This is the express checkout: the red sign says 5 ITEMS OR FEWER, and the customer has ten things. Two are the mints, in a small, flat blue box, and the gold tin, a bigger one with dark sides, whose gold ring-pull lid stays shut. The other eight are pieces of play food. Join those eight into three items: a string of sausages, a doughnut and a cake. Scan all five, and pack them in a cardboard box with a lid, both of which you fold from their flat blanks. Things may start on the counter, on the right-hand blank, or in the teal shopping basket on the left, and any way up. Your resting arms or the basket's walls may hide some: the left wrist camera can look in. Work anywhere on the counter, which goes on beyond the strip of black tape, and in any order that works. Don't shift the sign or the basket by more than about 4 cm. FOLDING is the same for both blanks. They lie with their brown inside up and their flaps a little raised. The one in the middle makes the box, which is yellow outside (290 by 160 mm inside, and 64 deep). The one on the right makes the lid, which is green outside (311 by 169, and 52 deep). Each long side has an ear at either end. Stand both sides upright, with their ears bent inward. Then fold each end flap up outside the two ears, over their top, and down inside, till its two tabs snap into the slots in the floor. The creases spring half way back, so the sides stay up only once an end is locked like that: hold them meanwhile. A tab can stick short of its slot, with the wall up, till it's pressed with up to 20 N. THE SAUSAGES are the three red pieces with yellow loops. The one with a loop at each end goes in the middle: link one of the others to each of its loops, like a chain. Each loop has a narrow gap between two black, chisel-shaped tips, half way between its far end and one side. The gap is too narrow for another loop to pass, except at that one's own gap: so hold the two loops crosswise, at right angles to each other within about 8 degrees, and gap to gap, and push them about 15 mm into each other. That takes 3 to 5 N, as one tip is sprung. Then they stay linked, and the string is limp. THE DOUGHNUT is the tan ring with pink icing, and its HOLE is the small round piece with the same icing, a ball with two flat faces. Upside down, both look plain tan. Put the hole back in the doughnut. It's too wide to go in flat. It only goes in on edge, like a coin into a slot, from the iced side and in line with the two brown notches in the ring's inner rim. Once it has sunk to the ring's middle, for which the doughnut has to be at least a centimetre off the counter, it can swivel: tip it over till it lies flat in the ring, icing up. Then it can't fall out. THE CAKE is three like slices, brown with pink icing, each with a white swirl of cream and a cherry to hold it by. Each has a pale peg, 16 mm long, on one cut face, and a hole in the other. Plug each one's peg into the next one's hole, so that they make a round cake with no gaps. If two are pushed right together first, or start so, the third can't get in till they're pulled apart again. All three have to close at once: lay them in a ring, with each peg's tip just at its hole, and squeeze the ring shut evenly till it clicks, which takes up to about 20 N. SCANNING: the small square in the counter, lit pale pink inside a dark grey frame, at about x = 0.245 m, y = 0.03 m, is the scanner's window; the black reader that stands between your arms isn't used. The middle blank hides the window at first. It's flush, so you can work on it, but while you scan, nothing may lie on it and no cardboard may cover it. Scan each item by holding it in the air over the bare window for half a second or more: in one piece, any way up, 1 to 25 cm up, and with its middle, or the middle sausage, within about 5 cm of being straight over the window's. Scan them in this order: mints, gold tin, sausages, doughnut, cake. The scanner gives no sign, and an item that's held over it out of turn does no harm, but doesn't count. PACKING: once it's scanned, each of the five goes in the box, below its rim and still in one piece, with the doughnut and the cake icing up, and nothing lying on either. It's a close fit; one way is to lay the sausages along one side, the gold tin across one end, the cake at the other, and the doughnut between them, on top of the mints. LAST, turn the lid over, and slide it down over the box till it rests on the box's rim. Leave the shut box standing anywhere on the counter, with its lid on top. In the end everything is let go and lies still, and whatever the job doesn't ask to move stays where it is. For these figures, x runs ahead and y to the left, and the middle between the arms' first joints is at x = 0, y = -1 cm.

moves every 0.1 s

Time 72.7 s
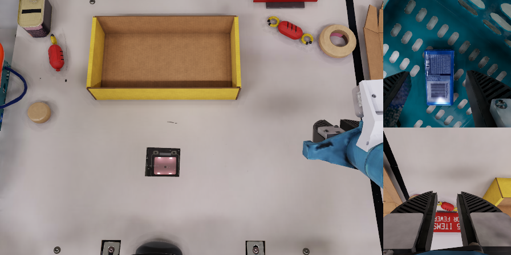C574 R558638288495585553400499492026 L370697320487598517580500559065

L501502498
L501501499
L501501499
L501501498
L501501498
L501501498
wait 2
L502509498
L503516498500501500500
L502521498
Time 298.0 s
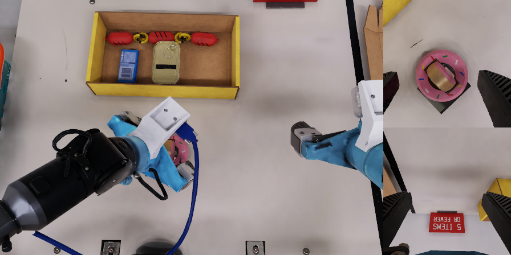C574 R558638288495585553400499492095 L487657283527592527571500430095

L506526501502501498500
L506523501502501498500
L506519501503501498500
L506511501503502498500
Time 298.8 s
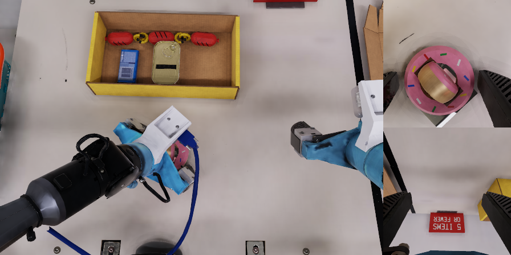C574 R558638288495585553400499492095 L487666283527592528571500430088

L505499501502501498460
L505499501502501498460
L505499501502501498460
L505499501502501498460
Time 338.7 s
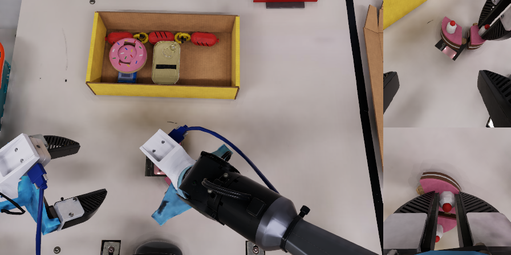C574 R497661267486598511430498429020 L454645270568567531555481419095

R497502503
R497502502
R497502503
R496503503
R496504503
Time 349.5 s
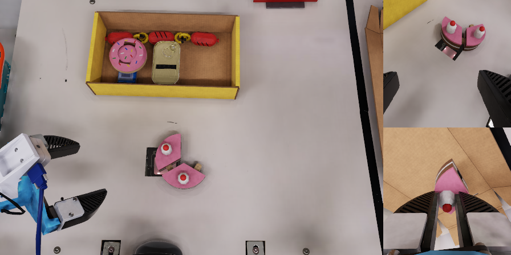C574 R612648323520594527421499561020 L454645270568567531555482419095

R434498482502478499490
R435496483503479499490
R436495483503479499490
R435495482504479499490
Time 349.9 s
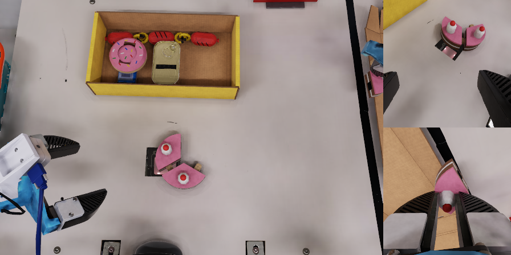C574 R590649316513594530409499541020 L454645270568567531555482419095

R435496481504479499490
R435496481503479500490
R435496482503479500490
R434496481503479500490
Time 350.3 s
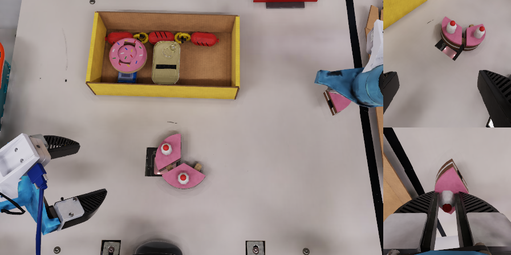C574 R572650309507594532402499522020 L454645270568567531555482419095

R434496480503479501490
R434497480503479501490
R434497480503480501490
R434497479503480501490
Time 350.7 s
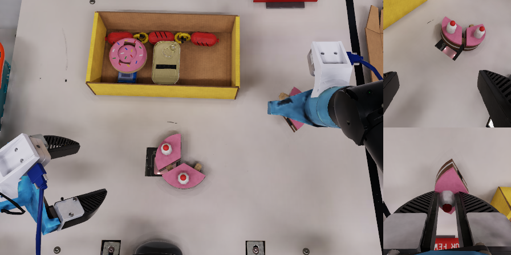C574 R547651300497594533400499495020 L454645270568567531555482419095

R435497479503481501490
R436497479503480501490
R436497479503480501490
R436497479503480501490
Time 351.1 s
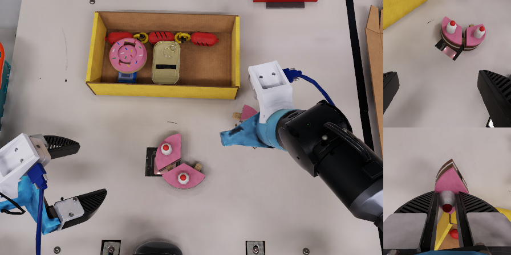C574 R526651292489594532404498472020 L454645270568567531555482419095

R436497479503481501490
R445508484502484501490
R454517490503487501490
R473516498503492501490
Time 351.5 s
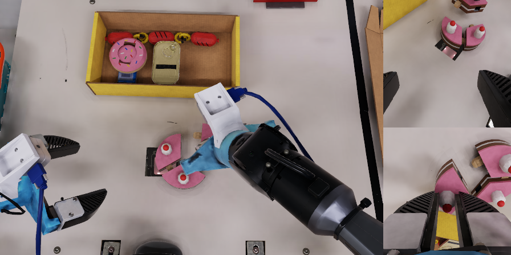C574 R509655285483594530411498455020 L454645270568567531555482419095

R487513502503496501490
R496511503
R498510502
R498506502
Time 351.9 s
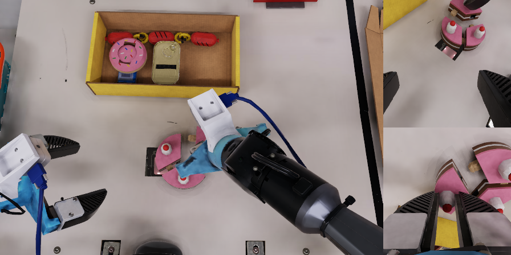C574 R508659285482594530411498454020 L454645270568567531555482419095

R498503502
R498500502
R498499502
R498499502
R498499502
R498500502
R499500502
R499499502
R498499502
R498499502
R498499502
R498499502
R498499502
R498499502
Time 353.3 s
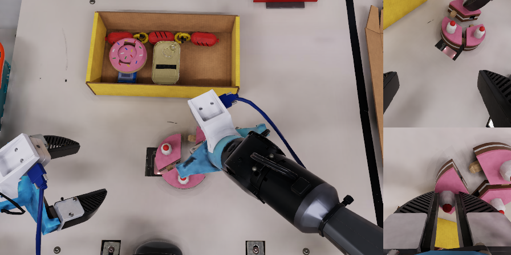C574 R508660286482593531411498454020 L454645270568567531555482419095

R499499502
hold
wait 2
R496502497500497499490
R493505493500494498490
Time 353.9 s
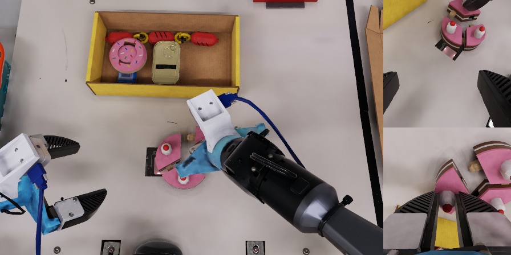C574 R507660285482593531412498453020 L454645270568567531555482419095

R492505493499494498490
R493503495499496499490
R496501497
R496500498
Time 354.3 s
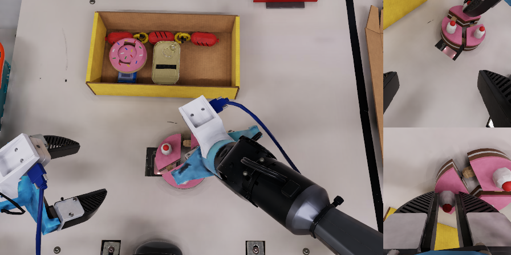C574 R505661284482594530414499449020 L454645270568567531555482419095

R496500499
R497500499
R497500500
R498500501
R498501501
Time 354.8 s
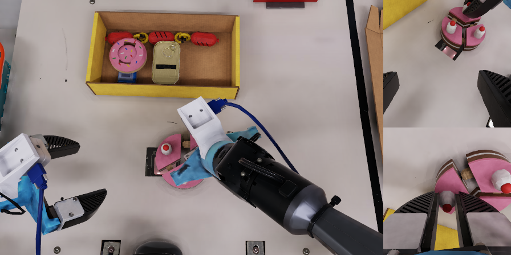C574 R505662283482594529414500448020 L454645270568567531555482419095

R498501501499501500490
R498502500
R499502500
R499501501
R499502501
R498501500
R497500500
R497500500
R497500499
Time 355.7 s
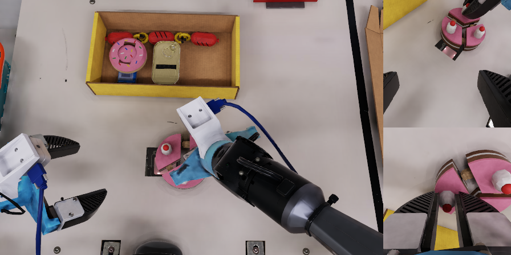C574 R505662284482594529414500449020 L454645270568567531555482419095

R497500499
R497500499
R497501499
R498501499
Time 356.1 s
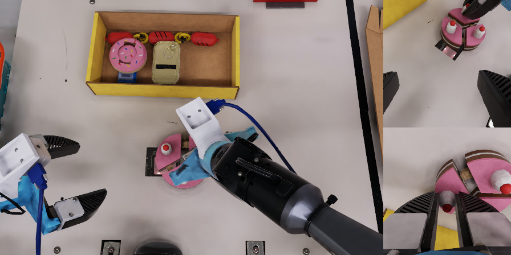C574 R504662283482594529414500449020 L454645270568567531555482419095

R498501500
R498501500
R498501500
R498501499
R498501500
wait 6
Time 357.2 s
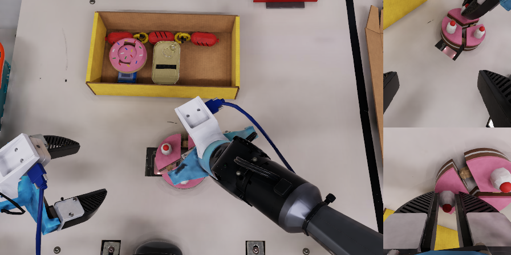C574 R504662284482594529414499449020 L454645270568567531555482419095

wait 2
R502500499
R503500500500501500490
R504499500
R504499500
R503499499
R503498499
R503498499
R502499499
R502499499
R502499498
R502499499
R502499499
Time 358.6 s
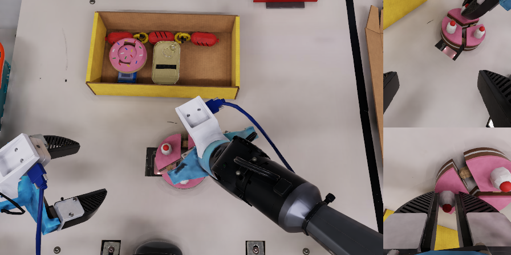C574 R504662284482594529413499450020 L454645270568567531555482419095

R502500499
R502500499
R501500498
R500500498
R500500498
R500500498
hold
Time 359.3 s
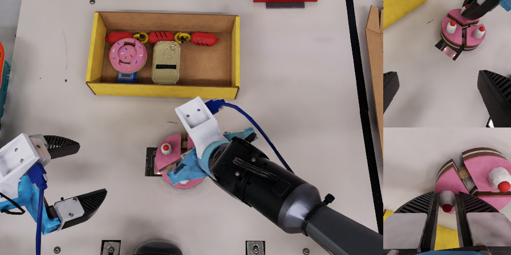C574 R503662283482594529413499450020 L454645270568567531555482419095

hold
R501501499
hold
hold
hold
R502501499
R502501499
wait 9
R499501499
R497500499
R496500498500499500490
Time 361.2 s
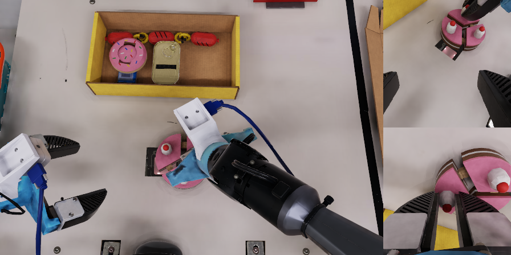C574 R503662283482594530414500449020 L454645270568567531555482419095

R496500498
R495500498
R494500497499499501490
R493500497
